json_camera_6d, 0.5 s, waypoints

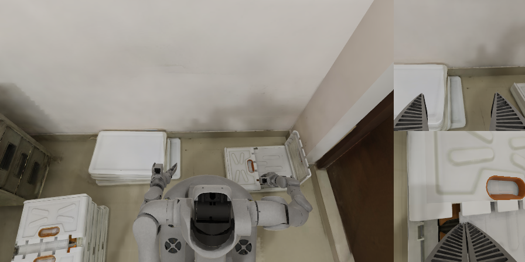R 483 351 1718, -17 12 98, -3 -99 12, 0. L -185 200 1371, 6 -36 93, 100 1 -6, 119. Camera 1725, -2 -51 -86
{"right": {"position": [0.483, 0.351, 1.718], "rotation": [-0.985, 0.006, -0.174, -0.027, -0.992, 0.120], "gripper": 0.000}, "left": {"position": [-0.185, 0.200, 1.371], "rotation": [-0.015, -0.931, -0.364, 0.998, 0.007, -0.060], "gripper": 0.119}}

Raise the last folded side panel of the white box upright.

{"right": {"position": [0.478, 0.372, 1.706], "rotation": [-0.975, 0.001, -0.222, -0.031, -0.991, 0.132], "gripper": 0.000}, "left": {"position": [-0.185, 0.200, 1.371], "rotation": [-0.015, -0.931, -0.364, 0.998, 0.007, -0.060], "gripper": 0.119}}
